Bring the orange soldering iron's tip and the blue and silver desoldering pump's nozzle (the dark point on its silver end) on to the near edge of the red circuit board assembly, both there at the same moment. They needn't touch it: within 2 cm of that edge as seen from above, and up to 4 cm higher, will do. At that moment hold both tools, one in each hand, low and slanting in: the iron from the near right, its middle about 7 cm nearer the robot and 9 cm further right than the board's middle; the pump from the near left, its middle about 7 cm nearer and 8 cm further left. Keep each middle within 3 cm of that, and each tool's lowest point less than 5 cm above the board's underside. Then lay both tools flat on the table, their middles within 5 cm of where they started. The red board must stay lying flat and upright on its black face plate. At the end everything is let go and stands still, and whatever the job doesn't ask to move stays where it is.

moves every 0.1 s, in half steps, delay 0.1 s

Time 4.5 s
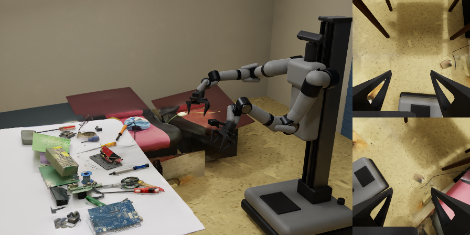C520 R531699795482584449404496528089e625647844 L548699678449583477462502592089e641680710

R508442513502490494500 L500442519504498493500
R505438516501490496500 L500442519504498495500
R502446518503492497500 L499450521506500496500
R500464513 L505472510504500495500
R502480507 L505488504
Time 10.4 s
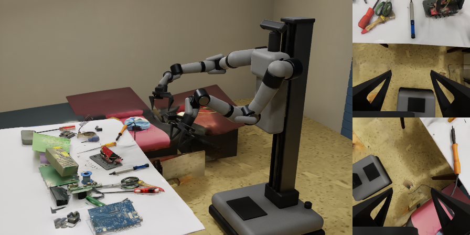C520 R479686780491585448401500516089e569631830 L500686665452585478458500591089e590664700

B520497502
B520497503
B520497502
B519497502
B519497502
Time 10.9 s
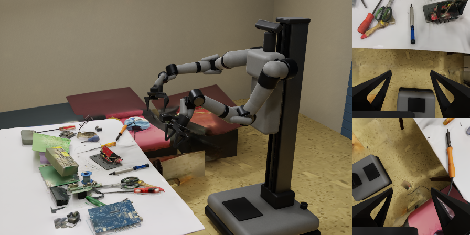C520 R472686777492585448401500515089e563631828 L494686663452585477457500590089e584664698

B519497502
B519497502
B519497502
B519497502
B520497502
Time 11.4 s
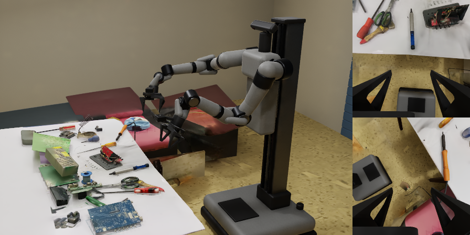C520 R466686775492585448401500515089e556631826 L488686661452585477457500590089e578664696

B520497502
B520497503
B520497503
B519497502
B519497502
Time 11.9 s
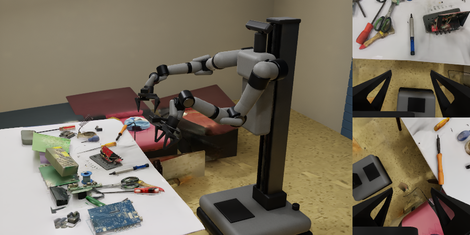C520 R460686772492585448401500514089e549631824 L482686658453585477456500590089e572664694

B519497502
B519497502
B519497502
B519497502
B520497502
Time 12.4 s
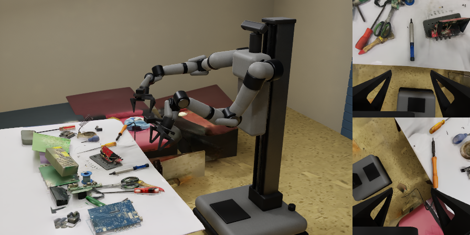C520 R454686770492585448401500514089e543631822 L477686656453585476456500590089e566664692

B520497502
B520497502
B520497502
B519497502
B519497502
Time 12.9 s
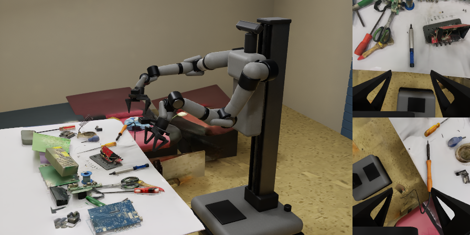C520 R447686767493585448401500513089e536631820 L471686654453585476455500589089e560664690

B519497502
B519497502
B519497502
B519497502
B519497502
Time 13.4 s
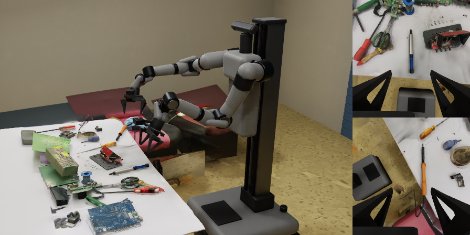C520 R441686765493585448401500513089e530631817 L465686651453585476455500589089e555664688

B520497502
B520497503
B520497502
B520497502
B519497502
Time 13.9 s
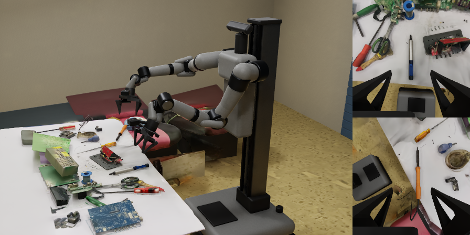C520 R435686762493585448401500512089e523631815 L460686649453585476454500589089e549664686

B519497502
B519497502
B519497502
B514498502
B510499501
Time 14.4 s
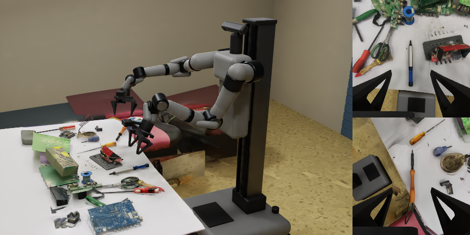C520 R429686759494585448401500512089e517631813 L454686646453585475454500589089e543664684

B505499500
hold
hold
hold
R502520495499500502460 L493518497497500507460
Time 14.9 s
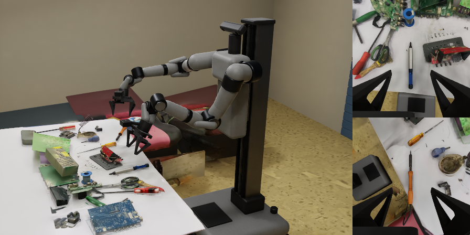C520 R427686759494585448401500512089e515631812 L453686645453585475454500589089e542665684

R506542487499500502460 L488538492492500514460
R506562485498500499471 L493564495492502512472
R506562487498500499491 L498576499497502507492
R498546490 L498562499498502505500e521514522
R494518489 L497534503e507504529
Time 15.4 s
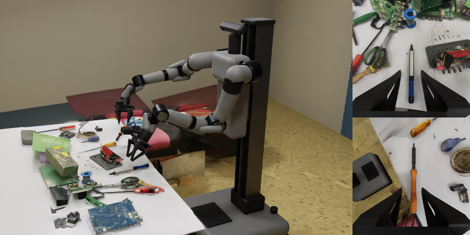C520 R429699757495586449401501511045e516635811 L450696643446578470453501588045e548669683

R492514492 L498526510
R495520496 L494524508
R499526497 L496524505
R498520495 L500526504e501500522
R498516495 L501522503e499498526
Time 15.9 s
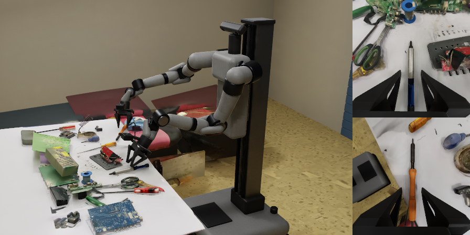C520 R429705757494585448401500511045e515638809 L450703643444577470454501589045e549670687

R496510494 L502520505
R495510496 L500518504
R498512495 L502520501
R498512495 L501520503
R497506497 L501512503
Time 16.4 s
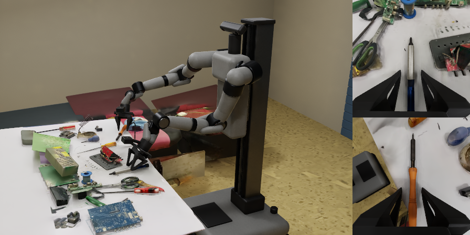C520 R428708756494585448401500511045e515640807 L450707643445578470454501589045e549670690

R497500497 L499506502e500498511
R497498497 Le500498511
R497498497 L501504503
R497498497 L501504503
R497498497 L501504503
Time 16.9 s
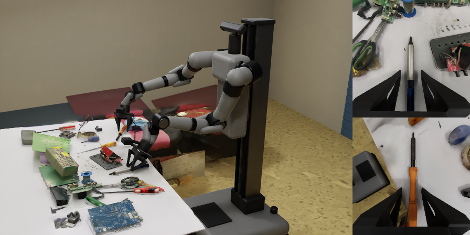C520 R428709756494585448401500511045e515641807 L450707643445578470454501589045e549670691

hold
hold
hold
hold
hold
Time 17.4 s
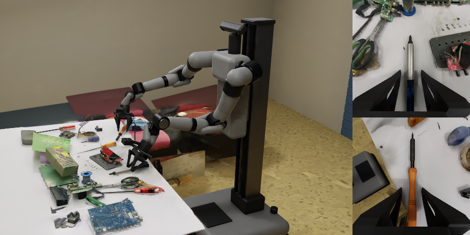C520 R428709756493585448401499511045e515641807 L450708644444578471454501589045e549670691

R500498500498500499460 L500498500499500502460
R500498500498500499460 L501498498499500502460
R501498498500500500469 L500498500500500500469
R501496498500500500481 L500496500500500500485
R502498501500500500481 L498496499500500500485
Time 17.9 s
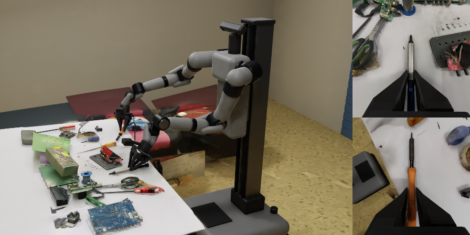C520 R428709756493585448401499511019e515641807 L450708644444578471454500589016e549670690

R500498500500500500481 L501496498500500500485
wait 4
R500490500 L500474500
R501482498 L501452503500502500490
R503468493 L501432507498516499490
R501454494 L501418513497530501490
R502446481504500500490 L509446509496536498490
R507448470507500499490 L512476512495538498490
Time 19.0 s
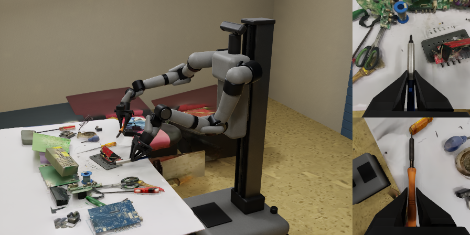C520 R429703754493585448401499512019e515639808 L452697646442579479466500594016e551670684

R509454454506498501490 L515494515495538496490
R510462448506498501490 L517492516498538495490
R514476443507498499490 L513488515497540497490
R510478443508500501490 L511484514495540498490
R508478438507500503490 L513490515495538496490
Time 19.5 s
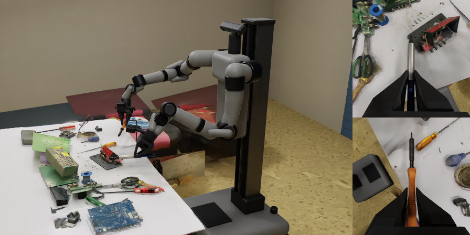C520 R433696743496589454401501511019e512635807 L456696651442582499499501600016e559669663

R507478435507498503490 L512488516497538497490
R504480436508498501490 L511486516496540498490
R503480434505498502490 L512488516496540498490
R499482432505498502490 L506492511497540497490
R497488433 L497496512497538497490
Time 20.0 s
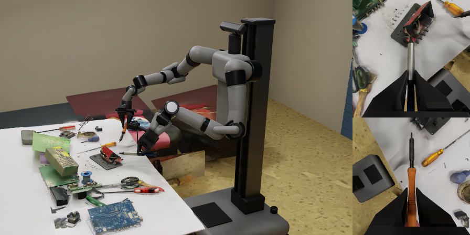C520 R436694728496592461400500509019e506636800 L460695656448584517533501595016e563661646

R493494436504500502490 L482502505497536497490
R490500449 L479508504497534497490
R490496463 L480504500499524497490
R492498474 L478500499498520499490
R492500483 L475504502498518499490
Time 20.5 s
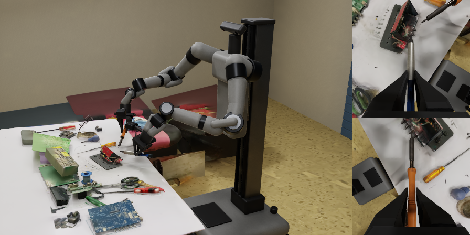C520 R436694715496593462400499508019e501638791 L456696657457585529557501582016e560651637

R494502484 L477506503499516497490
R492500488 L478502499498512499490
R491498490 L481498504499512502490
R493500490 L482500505500512500490
R494500489 L486504502498512499490e481478498
